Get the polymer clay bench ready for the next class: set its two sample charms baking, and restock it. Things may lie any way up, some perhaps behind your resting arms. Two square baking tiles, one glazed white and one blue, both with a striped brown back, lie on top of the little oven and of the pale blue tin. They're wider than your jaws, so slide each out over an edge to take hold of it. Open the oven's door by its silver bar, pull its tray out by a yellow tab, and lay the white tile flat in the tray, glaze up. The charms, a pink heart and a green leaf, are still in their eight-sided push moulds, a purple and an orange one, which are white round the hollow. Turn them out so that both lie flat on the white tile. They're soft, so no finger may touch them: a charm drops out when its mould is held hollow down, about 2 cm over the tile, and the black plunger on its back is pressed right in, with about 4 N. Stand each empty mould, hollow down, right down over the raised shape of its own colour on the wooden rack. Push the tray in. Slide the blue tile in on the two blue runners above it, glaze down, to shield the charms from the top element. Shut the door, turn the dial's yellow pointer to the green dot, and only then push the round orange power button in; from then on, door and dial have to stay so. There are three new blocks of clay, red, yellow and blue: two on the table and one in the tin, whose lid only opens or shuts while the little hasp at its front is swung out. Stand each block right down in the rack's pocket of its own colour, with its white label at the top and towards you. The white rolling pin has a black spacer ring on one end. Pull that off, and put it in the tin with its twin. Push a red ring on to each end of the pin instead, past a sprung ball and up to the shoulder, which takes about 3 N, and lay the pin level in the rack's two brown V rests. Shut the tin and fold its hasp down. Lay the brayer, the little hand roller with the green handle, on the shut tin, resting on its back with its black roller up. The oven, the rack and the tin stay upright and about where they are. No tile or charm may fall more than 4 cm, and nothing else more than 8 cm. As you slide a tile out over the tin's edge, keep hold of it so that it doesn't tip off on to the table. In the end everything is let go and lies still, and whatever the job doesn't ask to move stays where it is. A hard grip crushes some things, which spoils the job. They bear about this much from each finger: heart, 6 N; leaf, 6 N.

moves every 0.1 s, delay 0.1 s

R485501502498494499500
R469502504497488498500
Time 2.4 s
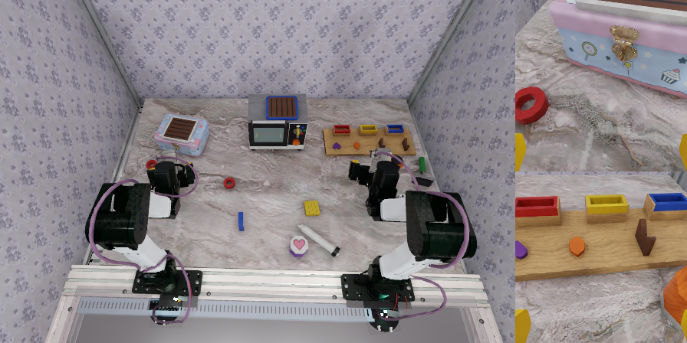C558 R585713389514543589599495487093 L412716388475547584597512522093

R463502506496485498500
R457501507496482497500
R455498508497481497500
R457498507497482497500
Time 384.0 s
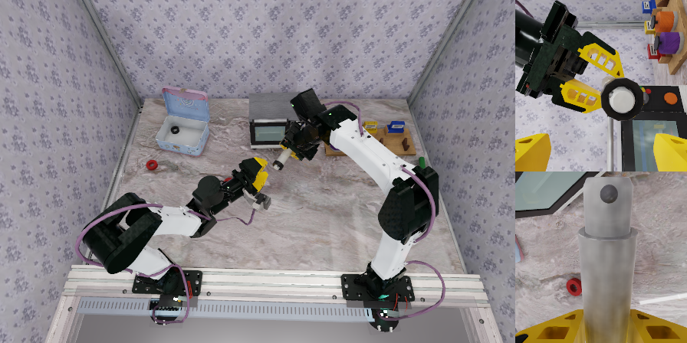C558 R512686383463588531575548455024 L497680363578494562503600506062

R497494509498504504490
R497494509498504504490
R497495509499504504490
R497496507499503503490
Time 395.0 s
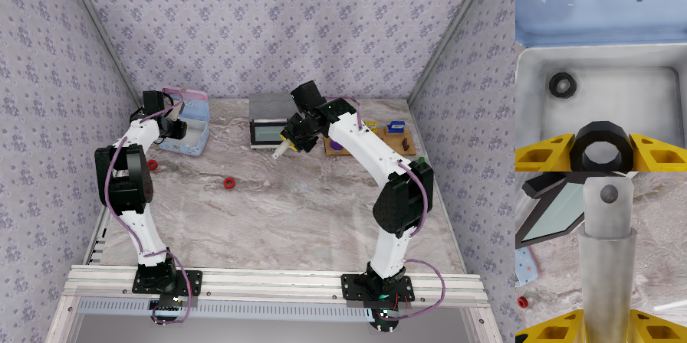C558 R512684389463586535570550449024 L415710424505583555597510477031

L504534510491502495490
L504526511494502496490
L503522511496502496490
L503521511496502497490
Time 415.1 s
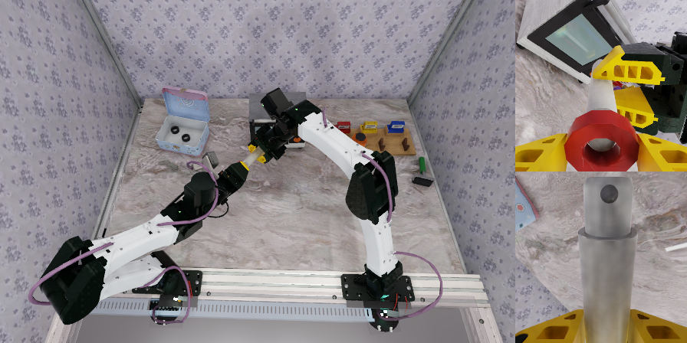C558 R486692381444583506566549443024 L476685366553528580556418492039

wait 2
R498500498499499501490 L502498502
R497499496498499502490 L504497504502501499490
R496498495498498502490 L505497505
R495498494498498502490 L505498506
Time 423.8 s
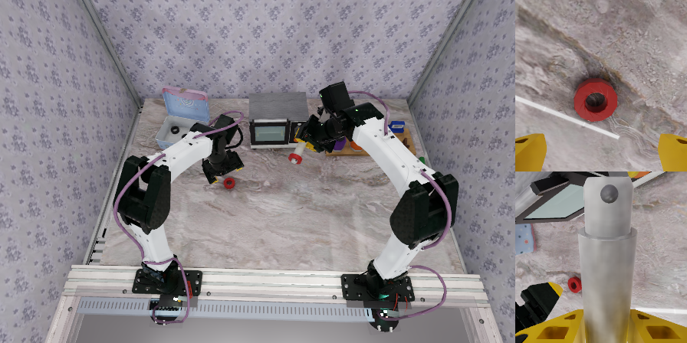C558 R522682386452581533578557473024 L461713378507599511590489543067

hold
L501512500497500501500
L501522500494500503500
L502523500494500503500
L502521502495500502500
L503514504497500501500
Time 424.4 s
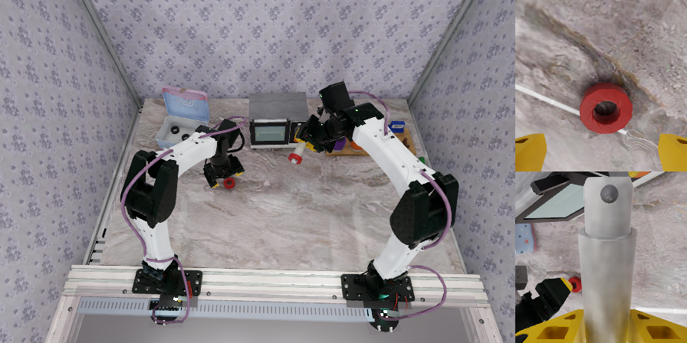C558 R522682386452581533578557473024 L460722376503600502590497543067

L504512505497500501500
L504510506
L505504508500500500500
L506500509
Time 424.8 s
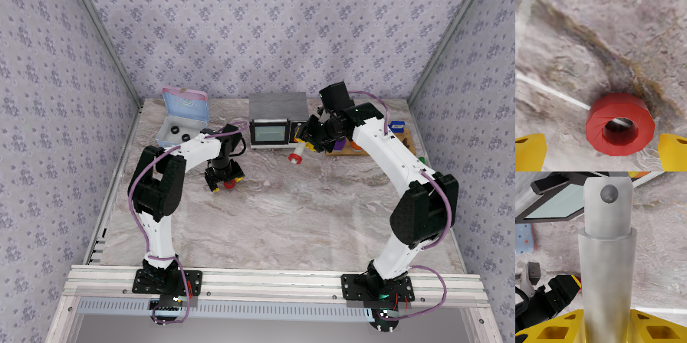C558 R522682386452581533578557473024 L459727375500600497590501543067

L506500510501500499500
L506502510
L506503510501500500500
L506503510
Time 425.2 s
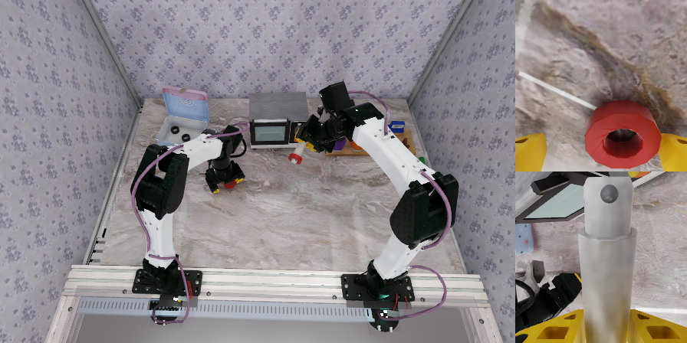C558 R522681386452581533578557474024 L459729375499600495590503543067

L506500511
L506499509
L505499509
L505499509
L505499509
L505499509
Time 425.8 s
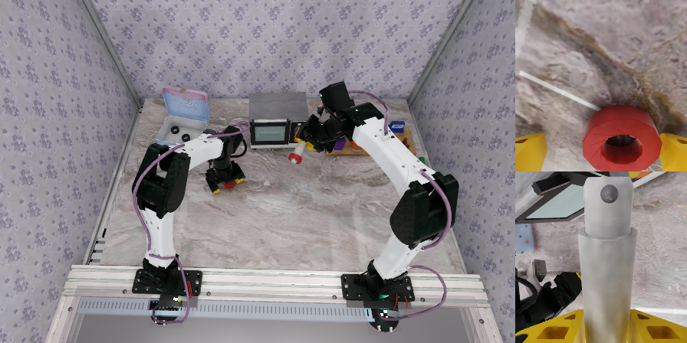C558 R522681386452581533578557474024 L460729376499600495590503543067

L505499507
L503499505
L502499504
L501499503
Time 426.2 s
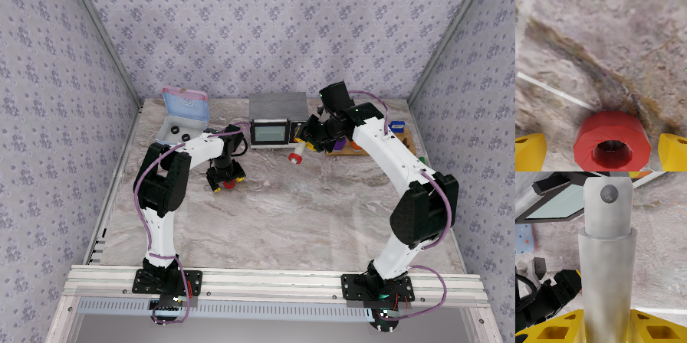C558 R522681386452581533578557474024 L460729377500600496590502543067

L501499502
hold
hold
R497500499507497497490 L500500501500500500482
R494500498514494494490 L500500501499500500482
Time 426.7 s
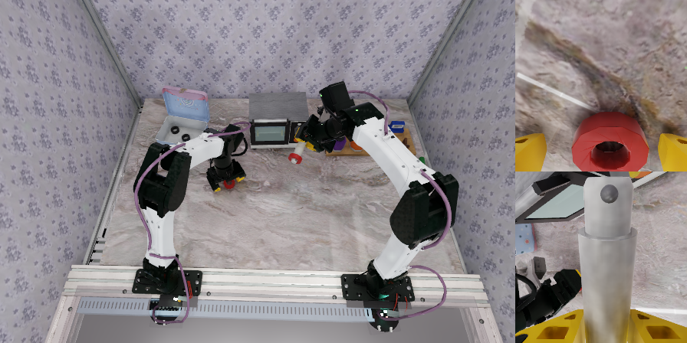C558 R522681386452581533578557474024 L460729377500600496590502543059

R494500499520492491490 L500500500499500500469
R494496498525491490490 L500499499499500500477
R494489501529490490490 L500500498499500500488
R495485504532491491490 L500500498499500500489
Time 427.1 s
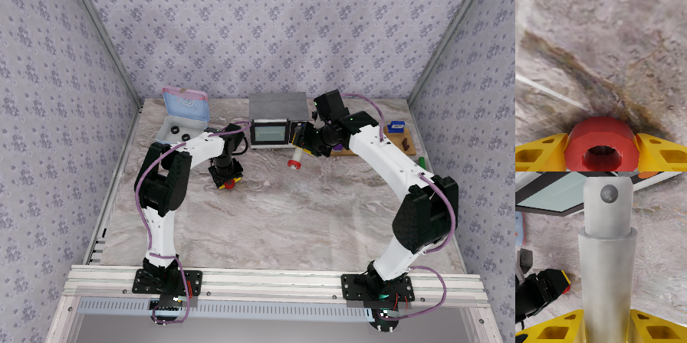C558 R520685384455580539585552490024 L461729378500600497590501543039

R495485506533491490490 L500491498502500499489
R495485506533491490490 L500483498504500498489
R494484507533491490490 L501470495506499495490
R495483507533492491490 L502456493508497493490
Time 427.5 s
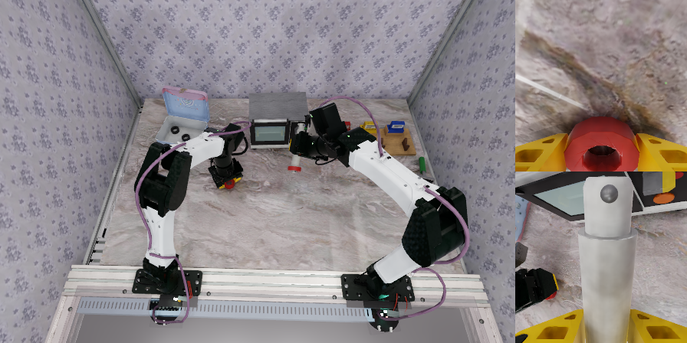C558 R518685384458573554590540515024 L461727378501600499590499544039

R495481508531493492490 L508446492509496489490
R496480507529494494490 L513444490508495487490
R496479507528495495490 L515450487505495487490
R496480506527495495490 L516452484504495487490
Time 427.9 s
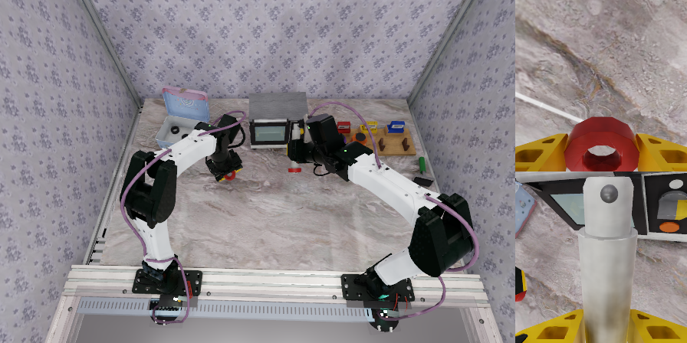C558 R517685384459566562591529529024 L463714379510599510587486546039

R496480505526495495490 L517449484504496486490
R496479504526495496490 L518446485505497485490
R496479503526495496490 L517442485506497485490
R496478503526495496490 L517441484507497484490
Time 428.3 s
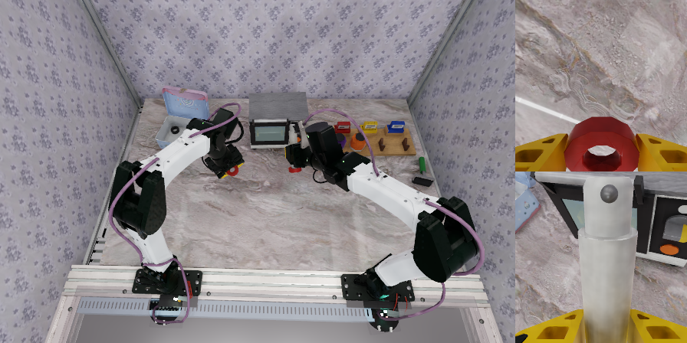C558 R515686384458559569590516541024 L467702377521597516583474549039

R495477503526496497490 L516444482506498485490
R496476502526495497490 L518444483507498485490
R496475501526495497490 L520444485507498485490
R497474501526496498490 L520447486507498486490
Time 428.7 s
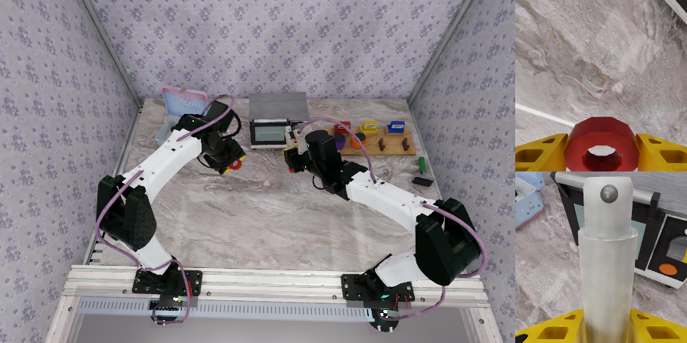C558 R514686384456551574587502550024 L471689374531592522578462549039

R496474501526495498490 L522446489509497487490
R496475500527495498490 L523446492510496488490
R496474499526495498490 L522449494511495489490
R496474498525495498490 L524450494510495488490
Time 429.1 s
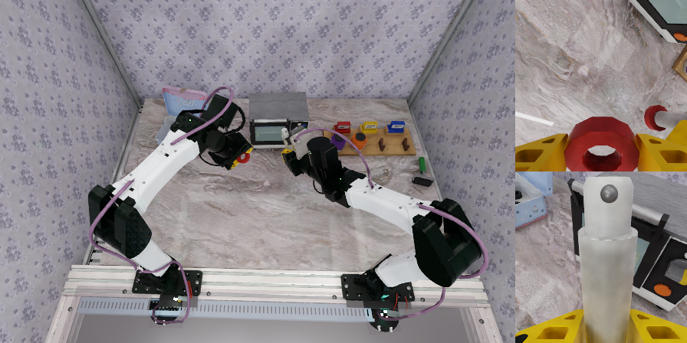C558 R512686384453541578582487556024 L479677372540587529573451548039

R495473498525495499490 L526450494510495488490
R496475498525495499490 L528449496511495488490
R496478497520497500490 L519458498510496490490
R496480497518497501490 L516463498508496491490
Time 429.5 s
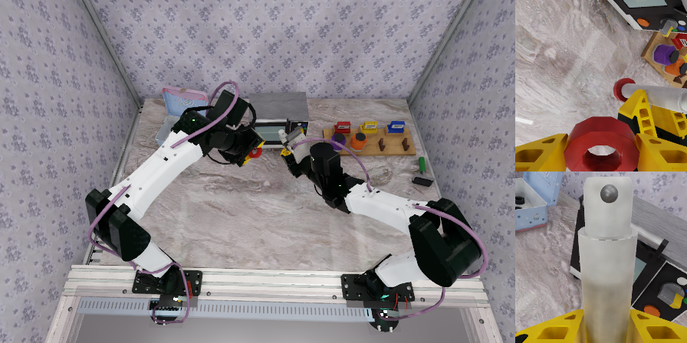C558 R511682385450530581577472557024 L488668370546582534567443548039

R496482497517497501490 L515465498508497491490
R496486496515496500490 L518463496508498490490
R497490496513497500490 L517466496508499491490
R496492496512497501490 L513470498507499492490
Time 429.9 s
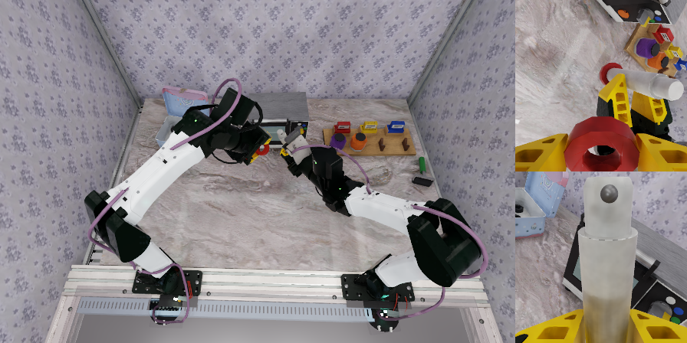C558 R511679385448522583574463556024 L493663368549579536564439547039

R497494496510497501490 L511472499507499492490
R497496496509498501490 L510474500507499493490
R498494496508498502490 L509477500506499493490
R497494495513496500490 L507479499506501494490
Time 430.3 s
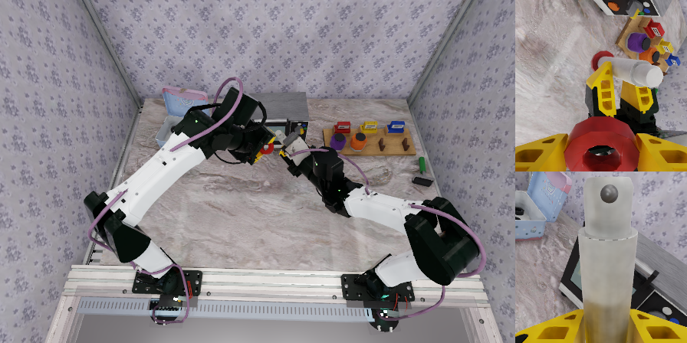C558 R510679385447519582572459556024 L495660367551578537562437547039

R496495494519493497490 L506482498506504496490
R495495494524491494490 L506483498506504496490
R494492493527490493490 L505482499506504496490
R496486494522493497490 L505483499506503496490
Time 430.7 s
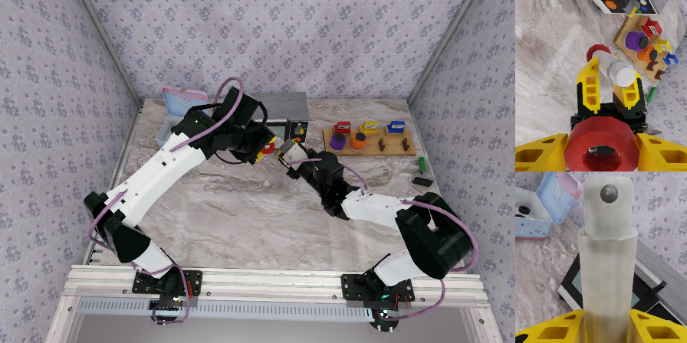C558 R507682384440513579561444555024 L495660367551578537562437546039

R499483495517496501490 L505483499506503496490
R501483495512498503490 L505484498505503496490
R502488496508499504490 L505484498505503496490
R503494496505500503490 L505485499505503496490
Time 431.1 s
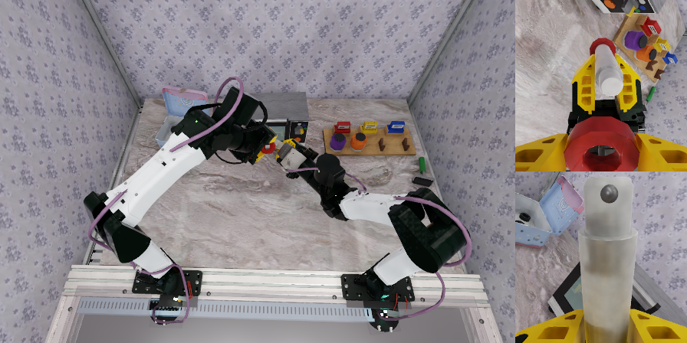C558 R506678383438506578559438552024 L495659366552577537563436545039

R504496496504500503490 L503486500505502496490
R503496497503500503490 L502489500504501497490
R502495499503500503490 L501490499503501497490
R501494500502500503490 L500492498
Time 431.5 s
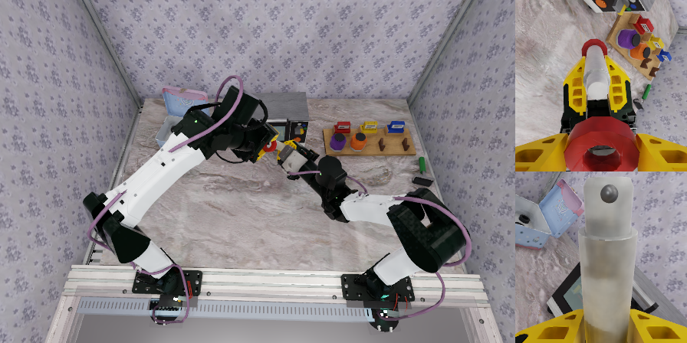C558 R507678383438503578560438550024 L496657367554575539562433542039

R501496500 L500495499
hold
hold
hold
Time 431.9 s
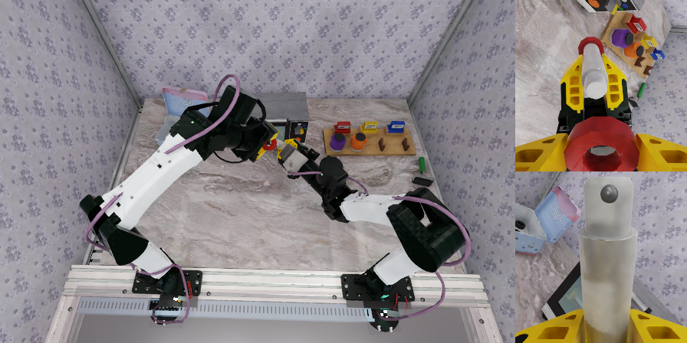C558 R507677383438501578561438549024 L496656366555574540561432541039

hold
hold
hold
hold
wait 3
